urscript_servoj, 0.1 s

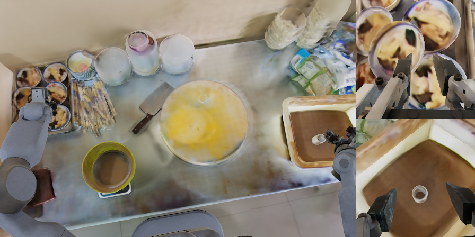R joints -156 28 128 106 127 -41 47, 334 -721 214, 46 -45 -77, -69 -72 1, 66. L joints 113 63 -37 -72 -140 21 -7, 701 463 151, 54 23 -81, 1 -96 -27, 27. Camera 151 -38 1280, 32 -5 -95, -16 -99 0
servoj([-2.7309, 0.4973, 2.2423, 1.8493, 2.2170, -0.7176, 0.8155]) # right
rq_move(66) # right
servoj([1.9698, 1.1050, -0.6505, -1.2599, -2.4391, 0.3749, -0.1210]) # left
rq_move(176) # left

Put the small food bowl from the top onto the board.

servoj([-2.7313, 0.4973, 2.2423, 1.8493, 2.2170, -0.7152, 0.8155]) # right
rq_move(65) # right
servoj([1.9906, 1.1089, -0.6552, -1.2373, -2.4410, 0.3722, -0.1163]) # left
rq_move(175) # left
